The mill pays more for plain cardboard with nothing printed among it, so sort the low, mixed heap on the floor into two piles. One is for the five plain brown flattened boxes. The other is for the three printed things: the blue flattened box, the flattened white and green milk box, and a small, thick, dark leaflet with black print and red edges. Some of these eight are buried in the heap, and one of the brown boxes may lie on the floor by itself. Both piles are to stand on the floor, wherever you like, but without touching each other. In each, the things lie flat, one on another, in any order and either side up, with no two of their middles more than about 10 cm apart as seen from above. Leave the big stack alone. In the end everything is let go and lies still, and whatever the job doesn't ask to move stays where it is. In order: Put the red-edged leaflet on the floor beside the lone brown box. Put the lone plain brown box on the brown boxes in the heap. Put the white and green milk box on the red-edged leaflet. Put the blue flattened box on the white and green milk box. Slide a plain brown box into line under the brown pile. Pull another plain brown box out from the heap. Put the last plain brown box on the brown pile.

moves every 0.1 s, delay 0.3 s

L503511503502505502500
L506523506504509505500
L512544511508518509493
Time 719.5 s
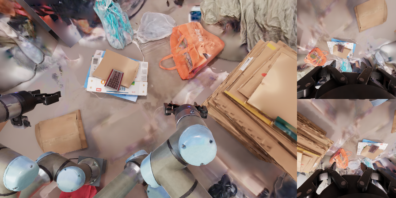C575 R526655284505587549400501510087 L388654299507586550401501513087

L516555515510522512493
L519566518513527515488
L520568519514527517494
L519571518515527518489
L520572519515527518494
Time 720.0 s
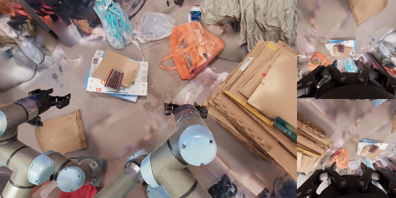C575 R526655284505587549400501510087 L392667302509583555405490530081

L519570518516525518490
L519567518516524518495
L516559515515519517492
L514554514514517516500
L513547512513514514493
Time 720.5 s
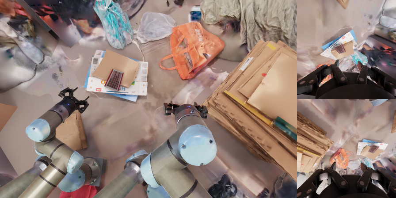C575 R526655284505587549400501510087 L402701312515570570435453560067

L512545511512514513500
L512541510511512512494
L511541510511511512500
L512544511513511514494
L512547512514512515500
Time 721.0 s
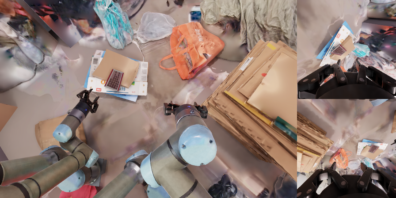C575 R526655284505587549400501510087 L408723318519557580464428560058

L515556514518513518492
L517562516520514520494
L518566516522513522490
L517562516521512521495
L513549512517508516494
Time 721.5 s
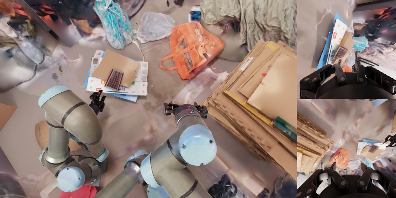C575 R526655284505587549400501510087 L413741323523544587489413548052

L510536509513506512500
L504517504507503506500
L502508501503502503500
hold
hold
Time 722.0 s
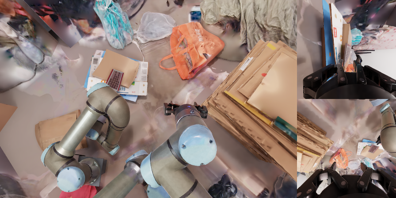C575 R526655284505587549400501510087 L420767329528524593522404518040

hold
L503504509499500500490
L506508519499499501490
L509509528499499501486
L509509528500500501495
L508506526
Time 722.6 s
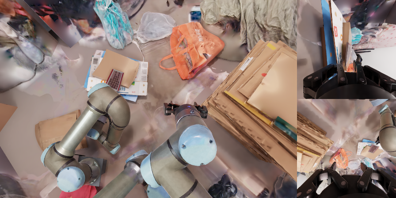C575 R526655284505587549400501510087 L421768330529523593524404517040

L507505524
L505502514500500499474
L502500507500500499474
L501499500500500500475
L500499500501500500491
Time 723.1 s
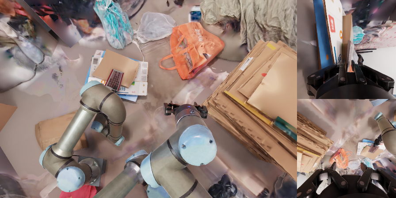C575 R526655284505587549400501510087 L425773342528524593525405518025

L500500500500500500492
L500500501500500500492
L500501501500500500492
hold
hold
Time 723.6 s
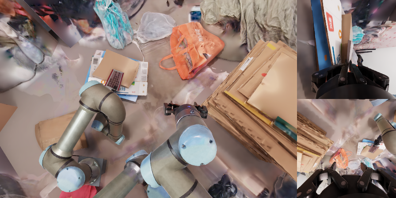C575 R526655284505587549400501510087 L425772343528524593524404517008

hold
hold
L500490499
L500480499
L497471490
L495471482500500500494
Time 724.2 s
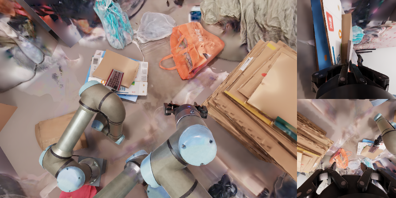C575 R526655284505587549400501510087 L425772343528524593524404517007

L494475479
L496480484
L498489492
L500494496
L501497500
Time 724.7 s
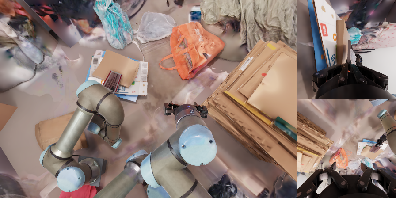C575 R526655284505587549400501510087 L423762337528525593525405518004

L501497500
L501497501
L501497501
hold
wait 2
L489497495499502500496
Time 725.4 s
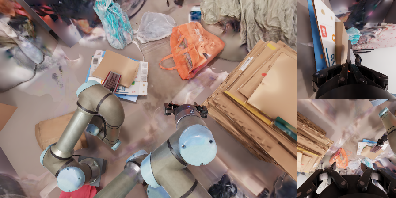C575 R526655284505587549400501510087 L423760336528524593525405517004

L478494490498505500496
L457489480496510500496
L446485475495513500496
L434482470493515500496
L433482469493516500496
L431484470493517500496
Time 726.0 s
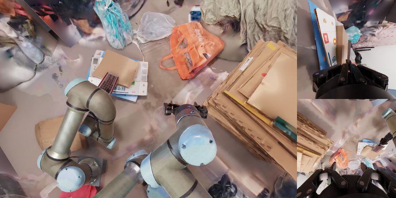C575 R526655284505587549400501510087 L417758333534526590525405518004

L430487472493517500496
L436493479494515501496
L441497484495513501496
L451502489496512502496
L454503492496511502496
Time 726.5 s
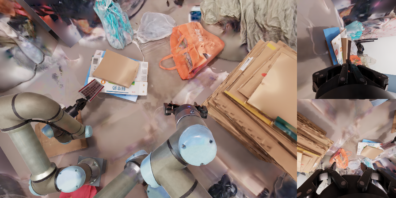C575 R526655284505587549400501510087 L383751319557536574531407522004

L458507495496510502496
L459509497496510502496
L459512498496510502496
L457513500496511503496
L451517501495512503496
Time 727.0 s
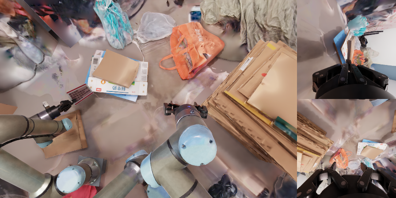C575 R526655284505587549400501510087 L361753314568543559537410522004

L447519502494513504496
L444528502494513504496
L446537503493513505496
L461548503494510505496
L476551503495506505496
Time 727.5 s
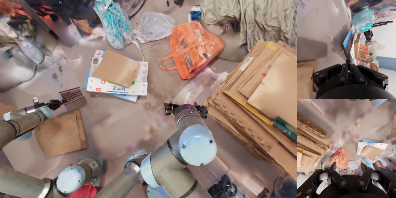C575 R526655284505587549400501510087 L340760315575550542546414521004

L492555502497502504496
L496556503498501504496
L497554500498500503514
L493550498498500503507
L486543495499500501525
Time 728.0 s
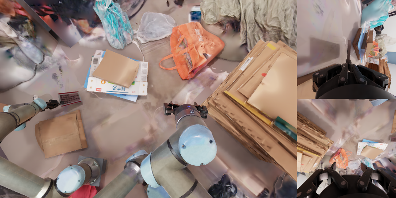C575 R526655284505587549400501510087 L326780317575559530555419522004

L482540492500500500514
L469528487500500500517
L461518482
L457493481499500500513
L463476482500500499513
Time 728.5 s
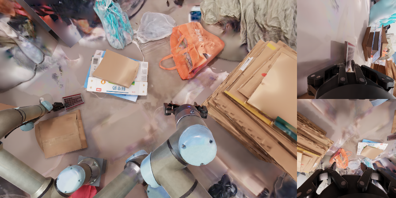C575 R526655284505587549400501510087 L321800315573561529557421522027

L474466488500500499520
L482468493500500500508
L493482497500500500508
L497492499
hold
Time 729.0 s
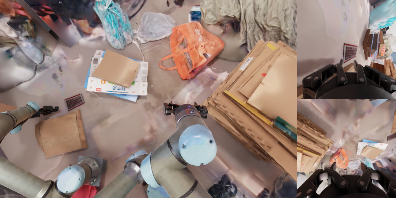C575 R526655284505587549400501510087 L305794309574561529557421523046

hold
hold
R491508499500497500500 L498499496498499500500
R481515499499494500500 L495498494496497500500
R464529498499488500500 L491494490494495501500
R454536498498484500500 L490492489493494501500
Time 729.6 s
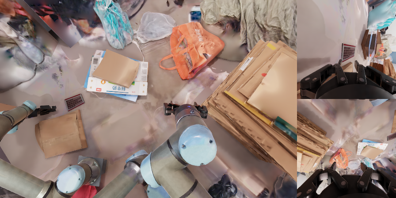C575 R526655284505587549400501509087 L304791308573561529557421523050

R445545496498481500500 L487489485491493501500
R442546496498480500500 L485489483490492500500
R440548496499480499500 L482487479488490501506
R440548496499480499500 L481487477487489501506
R440549496498480499500 L480487475485487501509
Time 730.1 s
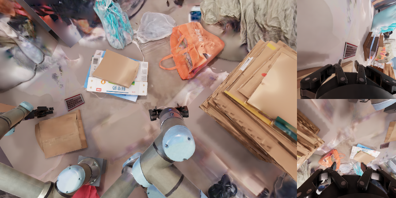C575 R511667284496588547400500491087 L300789304571565529556424533050

R441548496498480499500 L479488474485487501500
R440549496498480499500 L480489473485486501506
R441549496498480499500 L480490473486486502500
R441549495497480499500 L481492473486485502505
R441549496498480499500 L481493473486485502500
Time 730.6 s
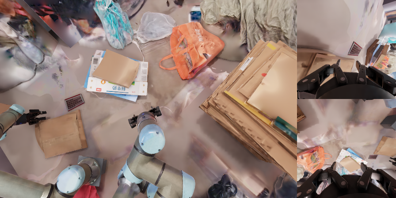C575 R481691282482589541409501458087 L291783293564572526547436560059

R440549495498480499500 L482495473486485502505
R440550496498480499500 L482496473487485502500
R441550495498480499500 L483498473487484502506
R441550495498481499500 L483499473488484502500
R441549495499480498500 L484501473488484502506
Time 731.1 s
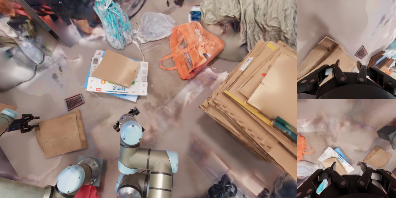C575 R454713280472591531427501432087 L282780281556579523532453582065

R441549495499480498500 L485502473488484502500
R441549496499480498500 L486504473488483502505
R441549496499480498500 L486505473488483503500
R441549496499480498500 L486507473489483503505
R441548496499480498500 L487507473489483503500
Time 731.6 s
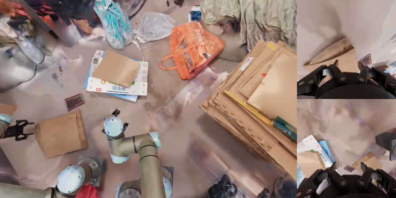C575 R430733278467592521449501414087 L275780270549585521513469594073

R441549495499480498500 L488509472490483503506
R441548495500480498500 L488511472490483503500
R441550495500480498500 L489512473491483503505
R441549496500480498500 L490513475491483503500
R441550496500480498500 L493514477492485502500
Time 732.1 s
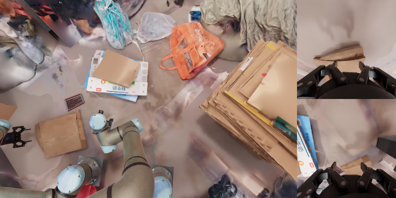C575 R401757276465593507481500402087 L269784257539590517486488598080

R442549495500479498500 L494514479493487502500
R446546495500481498500 L496512483495490502500
R449543495500482498500 L497511485495491502500
R462533497500487498500 L498508488496493501500
R471525498500490498500 L498507490497494501500
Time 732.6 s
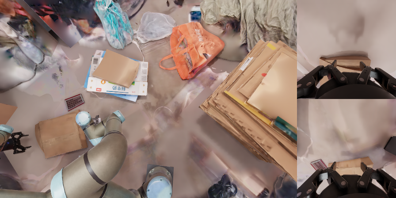C575 R377777275467594498509501400087 L265789248532594514465498594083

R487513498500495499500 L499504494499497500500
R494506498 L500503497
hold
hold
hold
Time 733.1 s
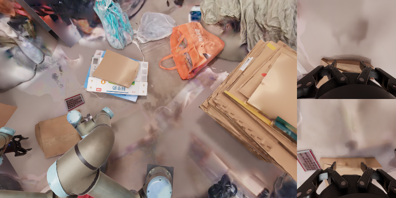C575 R360790274470595491529500404087 L263792243528595513455501589083

R500511500 L502510500
R499521500 L504520500
R498535500 L506533500500500501500
R496541499500500501500 L508539500
R494536498 L509533501
R493526497 L510523502501500500500
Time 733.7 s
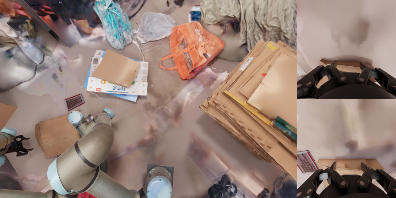C575 R360795273470595491529500404087 L264797242528595513455501589083

R490513496 L512511504
R488508495 L513506504
R486503495 L514502504
R487502496 L512501504
R492502497 L507499504
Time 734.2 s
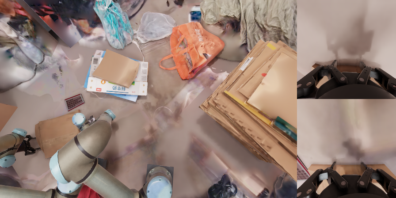C575 R357807272469595491529501404087 L268808243527595514455500589083

R496502498 L504499503
R500500500 L500500500
hold
R504498501
R505497501
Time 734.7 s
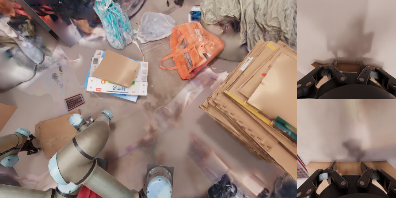C575 R354808272470595492529501404087 L271808244527595514455500589083

R504497501
R500498501
hold
hold
R498499500
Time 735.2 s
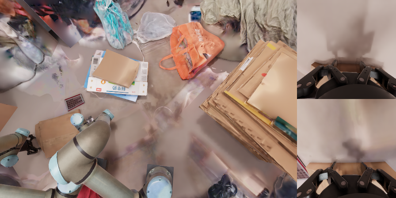C575 R355807272470595491529500404087 L271808244527595514455500589083

R497499500 L501500500
R498499499
R499500499 L502500501
R499500499
hold
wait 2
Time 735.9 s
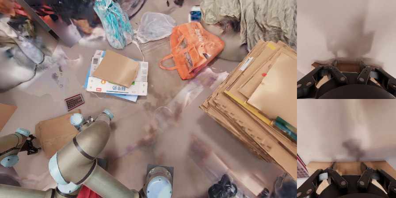C575 R355807272470595491529501404087 L271809244528595514455500589083

hold
L501499500
R499501499 L502499500
R499498499 L502496500
R499495498 L501493501
R499488498 L501487501
R499483498 L501483501
R499486498 L501487501
R499493498 L501494501
R499499498
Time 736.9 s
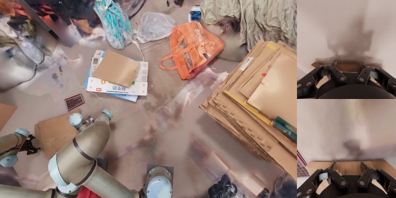C575 R354805272470595491529501404087 L272806244527595514455500589083

R499500498
R499500498
R499500498
R499500499
R499500499
R499495499 L502494502500500501500
R500490499500501500500 L504488504
R505475502500502501500 L507472511500502501500
R509465504500504502500 L511462517500504500500
R515447508500505503500 L515443526499506501500
R518439509499506503500 L518433530499506502500
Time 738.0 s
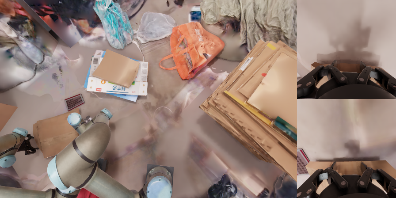C575 R355800273470595492528501404087 L272801245526596514455500589083

R521431511499507503500 L521424535499507503500
R522432511499507503500 L521425535500507502500
R527438517499507503500 L528431543500508502500
R532443523499507504500 L533437549500508502500
R541462533499507504500 L543454559499508503500
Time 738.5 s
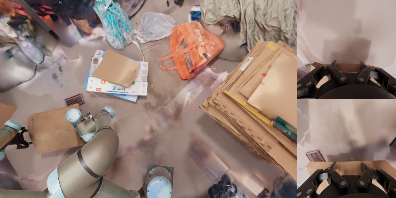C575 R363776277467594494519501402087 L278774257524597510463499593083

R546473538499507504500 L548467563499507502500
R550490544499507503500 L553484568499507502500
R550496546499506503500 L553491568500506501500
R550502547500506503500 L554496569500506502500
R550502547500506504500 L555496568500506502500
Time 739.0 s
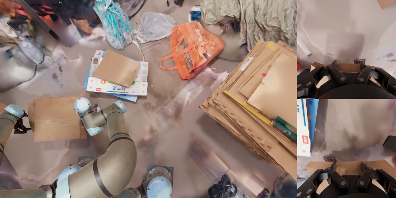C575 R379758289462593497509501400087 L293753278521598507474499596083

R550504546499506503500 L556497569499507502500
R550504547499506503500 L555497569499507501500
R549504547499505503500 L555498569499507501500
R549504547499506504500 L556497568500506502500
R549504547499506503500 L557498568499506502500
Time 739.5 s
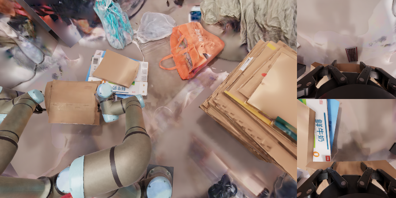C575 R405757312458591501497500400087 L318749311518598504485499599083

R549504547499506503500 L556497568499506502500
R548503548500506503500 L557498569499507502500
R548504547499505504500 L557497568500507502500
R548504547499506503500 L558498568500507502500
R547504548499506503500 L558498568499506501500
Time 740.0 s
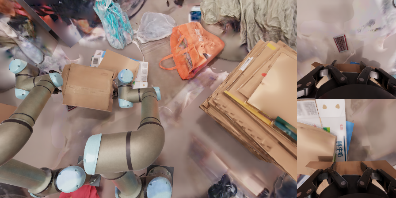C575 R426758332456590505488499401087 L340748339515599501493500600083

R547504548499506503500 L558498568499506502500
R547504548499506503500 L559498569499506502500
R545514547499504503500 L557510563500506502500
R543524547500503502500 L554521559500504501500
R534533540 L544531545
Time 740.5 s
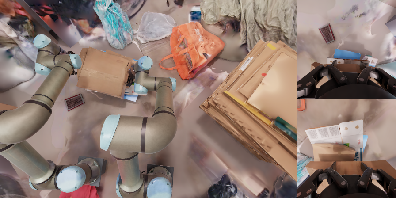C575 R452760356453588509478498403087 L367747373511599499504500600083

R527534532 L536533536
R514530518 L522530520
R507525510 L515524512
R499514502 L507513503
R497507501 L506505502
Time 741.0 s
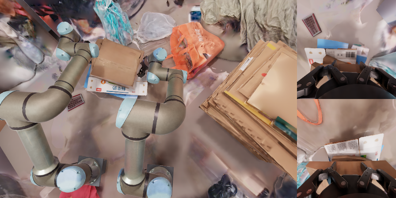C575 R470771374452587511474497404087 L386757394509600499508501600083

R496501500 L505500501
R496501500 L505500501
R496501499 L505501500
R496501499 L505501500
R496501499 L505500500
R496501499 L505500500
R504500497 L495500501
R511499495 L486501501500501499500
R519492494 L480496486500504496500
R522485495 L479492471501506494500
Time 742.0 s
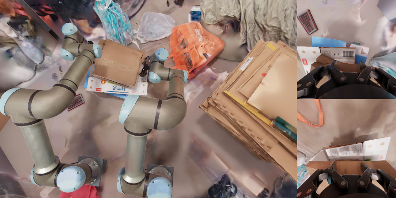C575 R471775376452587511474497403087 L387761396509600499508501600083

R514475486499505500500 L483484450504509490489
R504470478497509500500 L483480442506510488489
R488468465495517500495 L486482431509512485482
R479471460494520501495 L488485431512513484492
R468475454493525501492 L495493429519514482483
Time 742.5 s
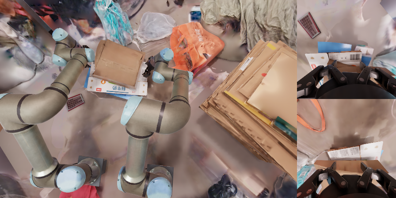C575 R477769372451587511472496404087 L380759385518598500517497599077

R466476456493526501500 L499497430524514480490
R461480458492529501493 L508506437529512482482
R460482460492530501500 L512510447530510484491
R457487466491531502492 L516514461529506489487
R456491471492532502500 L516517469527505491495
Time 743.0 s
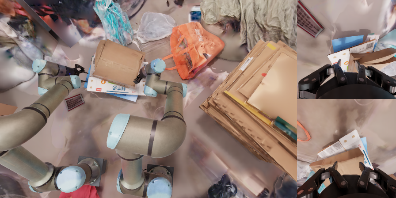C575 R466757354455588519441487420079 L377756353545587517532466589055

R454498479492532503492 L518518477525502494491
R453502483492532503500 L517519480524502495495
R452509491492531504492 L518519484523500497491
R451515495493532504500 L518520486522500498500
R451522503493532504493 L520521488522498499492
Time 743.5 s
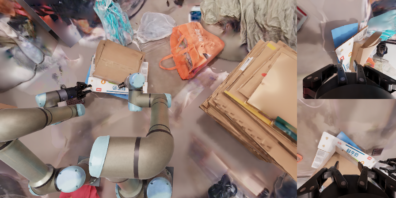C575 R446752341464589528411477460069 L384762337561564546530427561039

R450524508493532504500 L520522489523498500500
R456526513494527504494 L521522491523497501493
R462525513495523503500 L521522493522497501500
R474520511497516502500 L517518494517497501495
R480515508497512502500 L513515495514497501500
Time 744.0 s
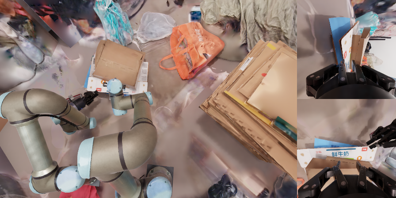C575 R426758341472590533405469505060 L392770332562544565528410535029

R491509503498506501500 L506507498507498500500
R496505501 L503504500503499500500
R500503499
R500503500
R500503500
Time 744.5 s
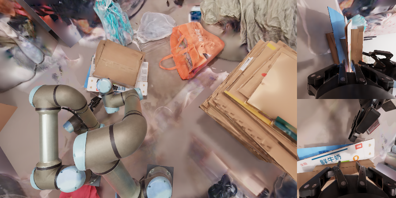C575 R414765346477591535411466530057 L399777329558526577528405512024

R501502499
hold
hold
hold
hold
